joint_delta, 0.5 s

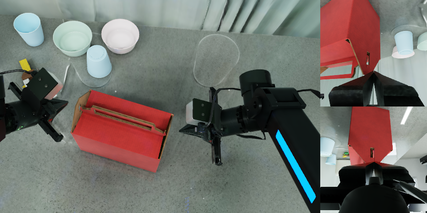R joints 2 113 88 -58 -50 -83, 390 -111 210, 4 76 -65, -100 5 1, 0. L joints 2 103 70 -17 36 36, 453 169 209, 51 -57 -65, 74 67 -1, 0. Camera 168 6 853, 40 -9 -91, -2 -100 8

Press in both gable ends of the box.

R534504490550506552500 L470509493535484473500
